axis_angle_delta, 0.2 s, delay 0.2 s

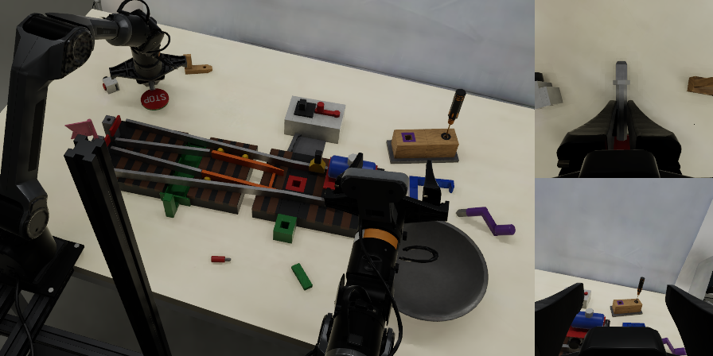R 218 -257 297, 99 13 -2, 13 -98 15, 90. L 485 342 24, 33 28 -90, 62 -78 -1, 12. Camera -360 -317 960, 57 25 -78, 40 -92 0

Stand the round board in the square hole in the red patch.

right position: 5.1 4.8 6.5; rotation: -0.86 -0.30 0.42 17.8; gripper: 7.3
left position: -1.3 -1.7 5.9; rotation: -0.36 0.27 -0.89 5.1; gripper: 0.0
